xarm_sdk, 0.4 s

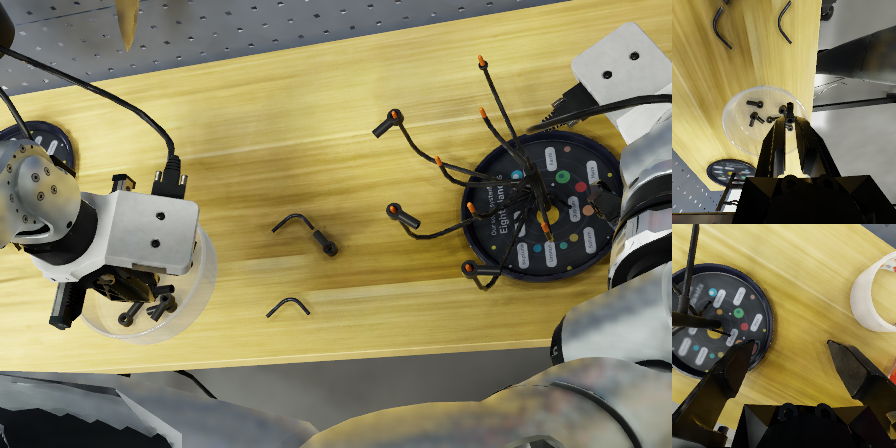R 332 -162 16, 42 24 -87, 59 -80 7, 82. L 207 205 63, -1 -3 -100, -100 -6 1, 10. Camera -15 -215 697, 37 37 -85, 15 -93 -33
right.set_servo_cartesian([332.3, -161.9, 16.4, 175.5, -28.9, 38.6])
right.set_gripper_position(850)
left.set_servo_cartesian([207.3, 205.3, 63.5, 179.2, -1.7, -86.5])
left.set_gripper_position(101)

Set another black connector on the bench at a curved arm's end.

right.set_servo_cartesian([330.1, -163.6, 14.3, 175.6, -27.9, 38.1])
left.set_servo_cartesian([198.2, 177.4, 60.4, 179.1, -6.6, -66.8])
left.set_gripper_position(33)
